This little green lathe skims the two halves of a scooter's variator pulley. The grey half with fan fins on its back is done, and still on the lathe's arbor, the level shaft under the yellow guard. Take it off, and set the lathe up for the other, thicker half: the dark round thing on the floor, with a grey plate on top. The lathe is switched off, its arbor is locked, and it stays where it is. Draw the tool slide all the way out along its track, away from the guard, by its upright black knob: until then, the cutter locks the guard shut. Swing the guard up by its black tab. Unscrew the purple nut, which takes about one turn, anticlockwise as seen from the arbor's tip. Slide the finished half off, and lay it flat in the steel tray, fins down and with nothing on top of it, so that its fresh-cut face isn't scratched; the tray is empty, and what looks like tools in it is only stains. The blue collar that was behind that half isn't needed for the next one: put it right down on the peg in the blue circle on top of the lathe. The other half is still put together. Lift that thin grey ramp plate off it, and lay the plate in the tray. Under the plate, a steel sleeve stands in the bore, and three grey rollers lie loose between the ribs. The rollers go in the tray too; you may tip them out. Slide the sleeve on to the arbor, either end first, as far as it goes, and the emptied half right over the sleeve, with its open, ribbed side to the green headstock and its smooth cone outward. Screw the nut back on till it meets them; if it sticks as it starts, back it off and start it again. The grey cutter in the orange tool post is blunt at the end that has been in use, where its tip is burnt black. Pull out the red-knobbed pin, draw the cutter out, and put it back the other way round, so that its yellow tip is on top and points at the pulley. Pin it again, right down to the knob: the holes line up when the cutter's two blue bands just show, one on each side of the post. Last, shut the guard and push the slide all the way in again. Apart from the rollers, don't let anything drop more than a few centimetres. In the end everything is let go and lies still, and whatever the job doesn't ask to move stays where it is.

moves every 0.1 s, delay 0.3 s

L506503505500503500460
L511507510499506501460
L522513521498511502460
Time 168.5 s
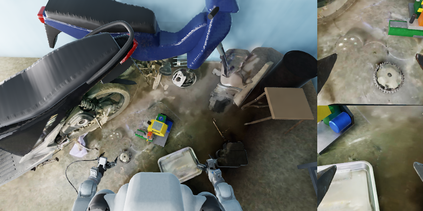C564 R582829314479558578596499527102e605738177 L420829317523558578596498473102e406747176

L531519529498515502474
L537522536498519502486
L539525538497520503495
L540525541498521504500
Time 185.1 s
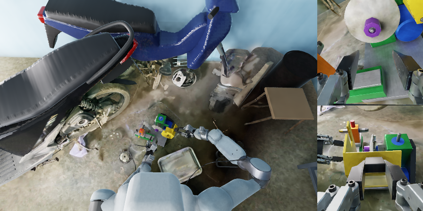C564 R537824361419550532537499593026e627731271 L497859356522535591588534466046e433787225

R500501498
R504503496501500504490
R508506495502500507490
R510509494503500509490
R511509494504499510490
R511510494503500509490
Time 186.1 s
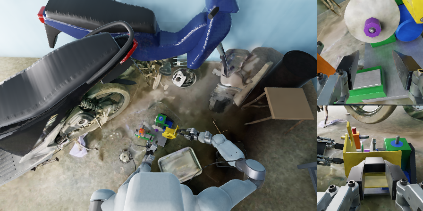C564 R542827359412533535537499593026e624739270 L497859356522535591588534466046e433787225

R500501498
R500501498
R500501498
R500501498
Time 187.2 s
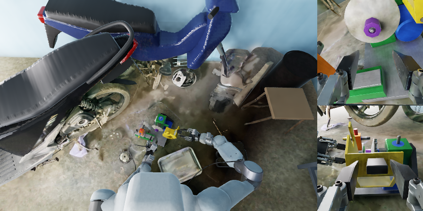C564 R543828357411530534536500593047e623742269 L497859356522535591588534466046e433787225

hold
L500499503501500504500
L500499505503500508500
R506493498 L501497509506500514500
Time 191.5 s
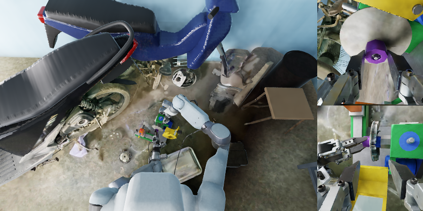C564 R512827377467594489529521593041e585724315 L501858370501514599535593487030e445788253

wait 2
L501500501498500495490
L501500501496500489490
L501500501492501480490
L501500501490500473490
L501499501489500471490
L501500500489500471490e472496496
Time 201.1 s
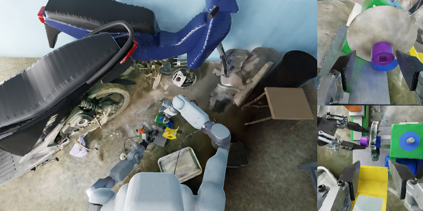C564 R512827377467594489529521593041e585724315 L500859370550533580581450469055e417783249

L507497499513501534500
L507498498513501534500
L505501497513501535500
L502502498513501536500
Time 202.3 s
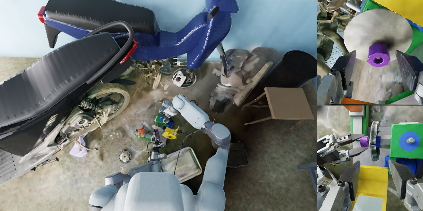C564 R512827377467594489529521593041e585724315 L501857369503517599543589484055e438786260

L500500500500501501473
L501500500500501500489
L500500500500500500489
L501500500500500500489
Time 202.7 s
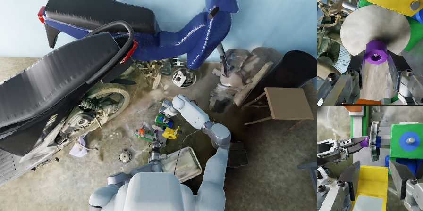C564 R512827377467594489529521593041e585724315 L500858369501514599535593486029e441786261

L501500500498500495490
L501500500496500489490
L500500499493500480490
L501500499490500474490
L501500499489501471490e470496496
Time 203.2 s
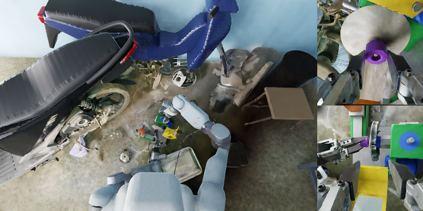C564 R512827377467594489529521593041e585724315 L500858369502516599539591485029e439786261

L501500499489501470490e471495495
L501500499489500471490
L501500499488500471490
L501500499489500471490
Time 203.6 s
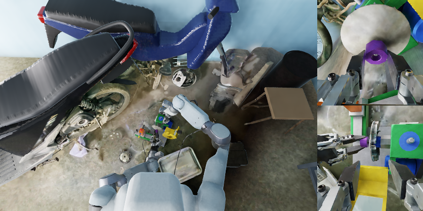C564 R512827377467594489529521593041e585724315 L501858369511528595570566473029e429785258

L500500499489500471490
L500500499489501471490
L500500499489501471490
L500500499489500472490
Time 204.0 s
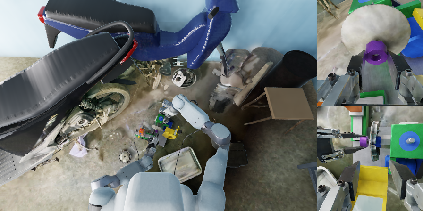C564 R512827377467594489529521593041e585724315 L501858369525536590590525465029e420783255

L500500499489500472490
L500500499489500471490
L499501499490500471490
L499501499490500472490
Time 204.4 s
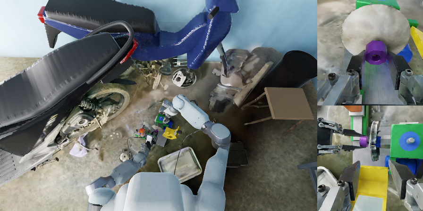C564 R512827377467594489529521593041e585724315 L501858368541537583591478465029e415782252

L499501499490500473490
L499501500492500480490
L499501500495499486490
L500501500498499493490
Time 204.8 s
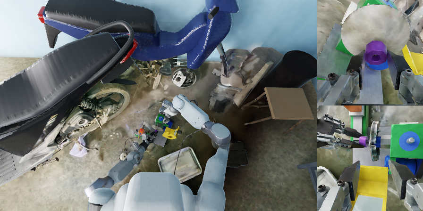C564 R512827377467594489529521593041e585724315 L501858368556529578572436472029e416782250

hold
hold
hold
hold
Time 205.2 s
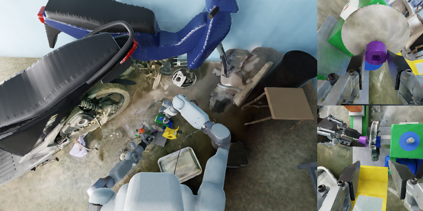C564 R512827377467594489529521593041e585724315 L501858368560524576560423477029e418783250

L499501497
L498501494
L498501493
L497501493
L497501492
L497500493
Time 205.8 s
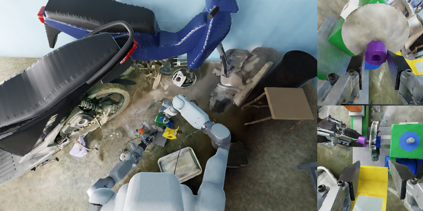C564 R512827377467594489529521593041e585724315 L501858367560523576560423477029e418784249

L499499497
hold
hold
hold
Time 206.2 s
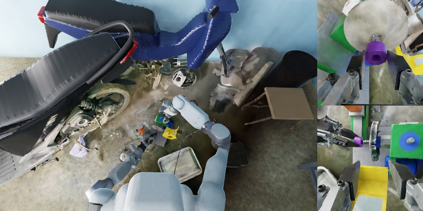C564 R512827377467594489529521593041e585724315 L500858365560524576560423477029e417783247

L496499491
L493500483
L488503469497501501490
L486502460496501501490
Re498490504 L483503459488500504490
Re498488504 L484506463480500507490
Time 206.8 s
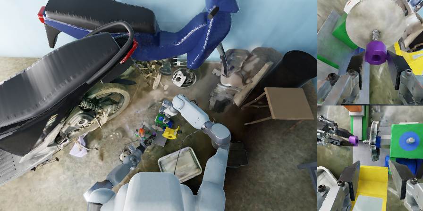C564 R512827377467594489529521593041e584724315 L498858360560524576560424477029e413782244

R503500501 L486500471475501508490
L487501474470501510490
R497509499 L486500475468501511490
R494518498 L486499478468501512490
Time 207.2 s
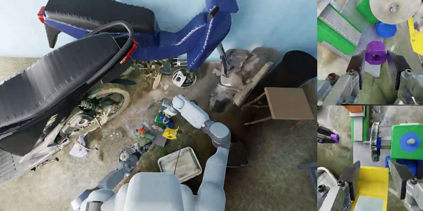C564 R512827377467594489529521593041e584722316 L488863344556547568568426496029e401776235

R489535494e481513503 L484500481468501512490
R486546493e474520502 L483502482467501512490
R490544493 L483506483468501512490
R492536495 L482510485470500512490
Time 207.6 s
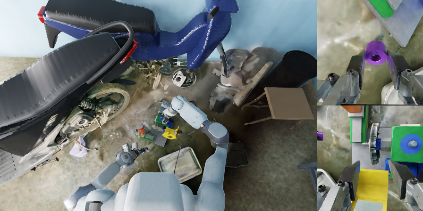C564 R510832376466593490529521593041e581724316 L480868331543584533580447529029e396772239

R495527499 L484518488473500511490e520499556
R496523498 L488523491476500510490e520495558
R499513499500500499460 L488529497483500509490
R502505500500500499460 L494531500488500506490
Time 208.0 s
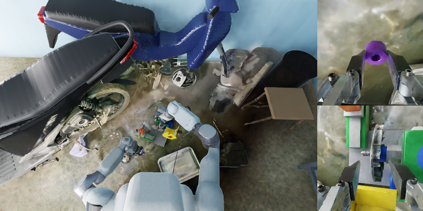C564 R504847374466594489529521593041e572731317 L474871322528595489587480546029e405776256

R502501501500500500472 L496525498493500503490e514495526
R502500500500500500486 L496518500497500501490e502491520
R501500500500500500486 L493509501
R501500500500500500486 L496503499
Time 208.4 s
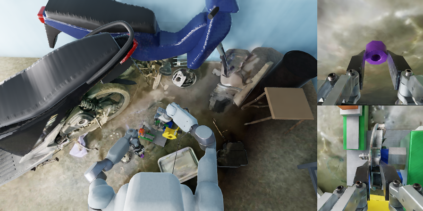C564 R503852374467594489529521593015e569734316 L472882320519593468588499548029e414775272

hold
hold
hold
hold
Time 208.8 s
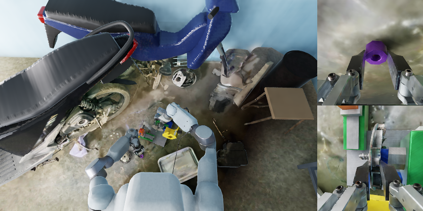C564 R503852374467594489529521593015e569734316 L470885320518592466588501548029e415774277

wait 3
R500500498
R499500497
R498500494
R496501492
R497501494
R497501494
R496501493
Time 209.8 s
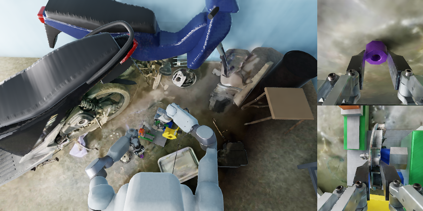C564 R503852373467594490529521593015e570734316 L470885320518592466588501548029e415774277

R496501492
R496501491
R496501491e502494502
R495501491e500493503
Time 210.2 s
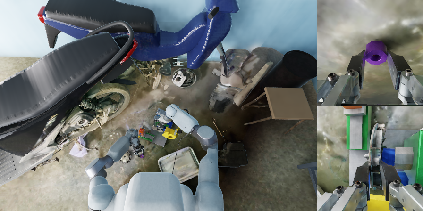C564 R502852371467594490529521593015e571734316 L470885320518592466588501548029e415774277

R497501492
R496501491
R497500492
R497499491
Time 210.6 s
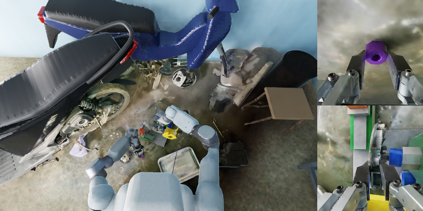C564 R501852369467594489529521593015e573732316 L470885320518592466588501548029e415774277

R497499492
R496498493
R494498494e500492503
R494498493e499491503
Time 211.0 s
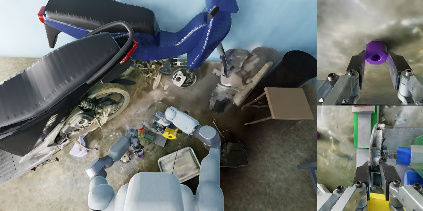C564 R501852366467594489529521593015e574732316 L470885320518592466588501548029e415774277

R498500495
R497500496
hold
hold
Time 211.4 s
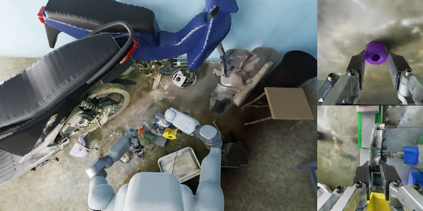C564 R500852364467594489529521593015e575730316 L470885320518592466588501548029e415774277

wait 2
R494497494 L500500500500500500518
R489493487 L500500500500500500518
R488492473499502502490 L500491500500500500514
R491493463498504504490 L500482500e482486509
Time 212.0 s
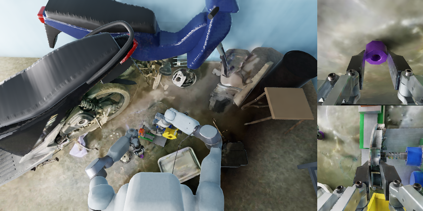C564 R500852363467594489529521593015e576730316 L470885320518592466588501548030e414773277

R498497451497506505490e533497488 L497472501502501501540e473481509
R499499444496507505490e535498485 L491466502503503502540
R512501447495510507490 L475473498508508502533
R521502452493515510490 L458483497513513504514
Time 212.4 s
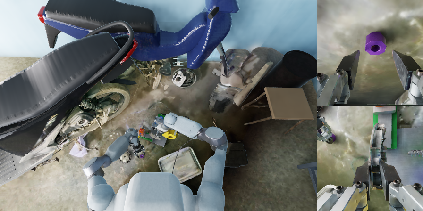C564 R497850352464593490534523591015e585730313 L470880320518592466587501549051e410770277

R539505462491522513490 L444489490515515505505e449467479
R547505469489527517490e557502447 L446490489516516504500e449462477
R557507473488530517490e552500442 L451493491514514505500
R560509472488530516490 L465497491511512504500
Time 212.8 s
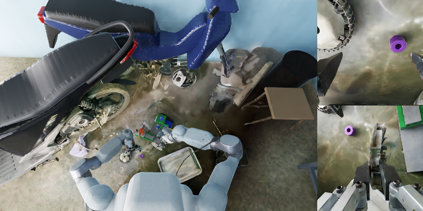C564 R504850333451587492548535581015e604731300 L455871321509597478593499537090e395762273

R559509471488530517490 L485507491507509502500
R559509475489530517490 L496515494504506501500
R562511476488531516490 L502511496502502500500e501498505
R564512475488531516490e513507454 L500505497e499495508
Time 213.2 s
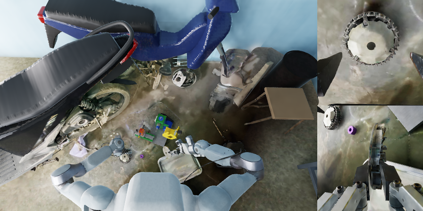C564 R526852322429570505564561547015e624732277 L436869319500600497598500519090e380750265

R562513476489529515490e508511460 L498500501
R560514477489529515490
R544521483491524512490
R531529486493518509490
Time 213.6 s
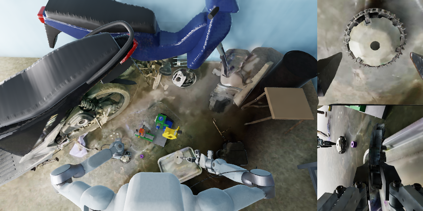C564 R550855313420553530557582507015e631734259 L436872318500600500599500515090e379749265

R511531494495513507490 Le499495507
R505534498496509505490 Le499494509
R502525500498505503490
R503518501e489518495
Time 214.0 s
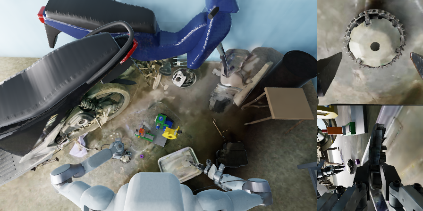C564 R566863307425543550539590480015e629742251 L436872318500600500599500516090e379748266

R504508502e495508495
R502503502
R501502501
R501502501
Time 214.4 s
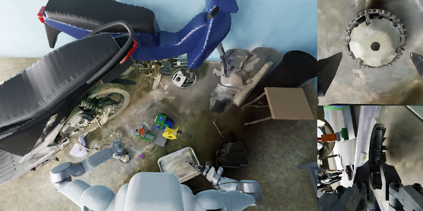C564 R566872306426542553534591475015e623751250 L436872318500600500599500515090e378747268

R501502501
R501502501
R501502501
R501502500
R501502500
R501502500 L500503500500495500500
R501502500 L500505501500490500500
R501502500 L499507500499486501500
R501502500 L499508499499484501500
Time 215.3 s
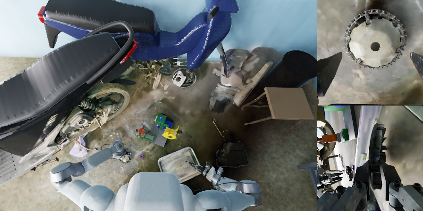C564 R566872307426542554534591475015e623752250 L436872318500600500599500517090e379747268

R501502500 L499507499500489500500
L499507499500492500500
L500507500500491500500
L500507499500494500500
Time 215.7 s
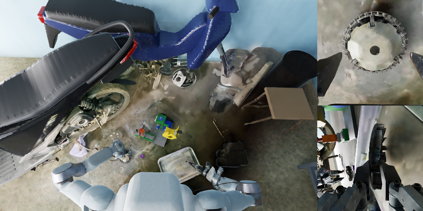C564 R566872307426541554534591476015e623752250 L435875319500600500593500536090e380749267

L499507498
L500507499
L501507499
L501508498
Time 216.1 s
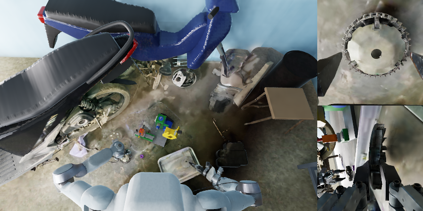C564 R566872307426541554534591476015e623752250 L435877319500600500590500545090e381751266

L501508498
L501505498
L500503497
L500502497
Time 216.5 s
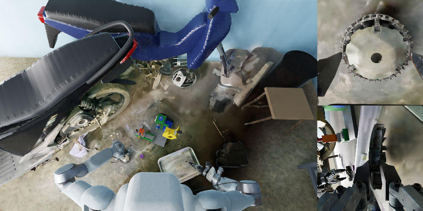C564 R566872307426541554534591476015e623752250 L435879319500600500589500545090e381752266

L500502497
L500501498
L500501498
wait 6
R502503499497500495516 L500501500499500500478
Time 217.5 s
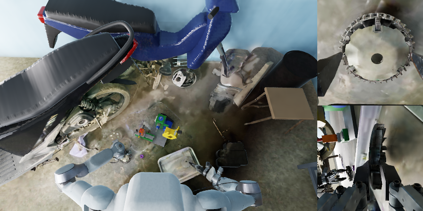C564 R566872307426542554534591476015e623752250 L435880319500600500589500545090e382752267

R503505499494500491516 L500501500499500500477
R501502498493500490512 L501500501500500500484
R497499498493500491500 L500499501501499500488
R498500496492500490509 L500492501500499500488
R499501496492499490509 L500485500500500500488
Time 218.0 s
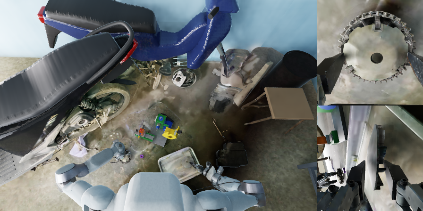C564 R569875306432552551543585470028e626747250 L435881318500600499590500545081e382753267

R501501495493499491506 L502474503
R502502495493500492500 L505466503501501500490
R505500493495500494500 L528474502502506499490
R506497493498499497500 L548486498502510498490
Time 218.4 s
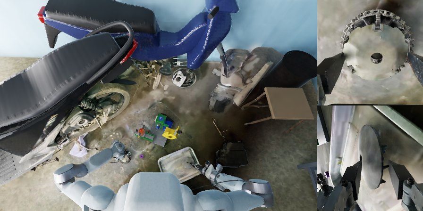C564 R570877305442569543556573460037e630739250 L435877317499600498589501545081e381752266

R508493492 L565494491501513497490
R507489492499500499500 L566496491502514498490
R503478495 L568497491502514498490e530527511
R498468498501499500500 L568497490501514498490e534527512
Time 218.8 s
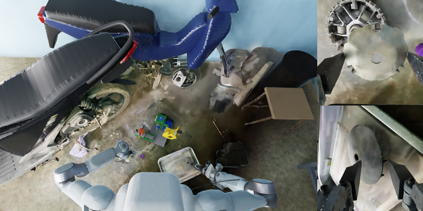C564 R573877302448576539562565456038e633734249 L447870316500600500593500536081e383752268

R491466506509493497508 L568497488500514497490
R486468511516487494509e506485489 L565498490501514498490
R480469514521483493506e503491490 L564498492502514499490
R481470517525482491500 L564498491501514498490
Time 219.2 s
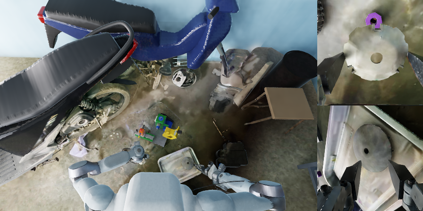C564 R576869301450577539565564458039e636727247 L475869311503600501599497516081e396763274

R479470517526481491500 L564498491501514498490
R479470516525481491500 L562499493502514499490
R482471516525481490500 L554503494501512499490
R482470517526480490500 L544508495501509500490
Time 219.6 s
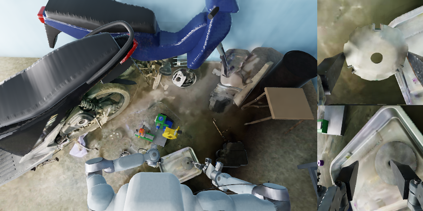C564 R569856308448569551579561499046e637723244 L503868306506600502600494495081e413771280

R482471517526481490500 L524520500501505500490
R483471517526481489500 L513529500500503500490
R482473515524481490500 L498535501
R483474516523483491500 L499533499
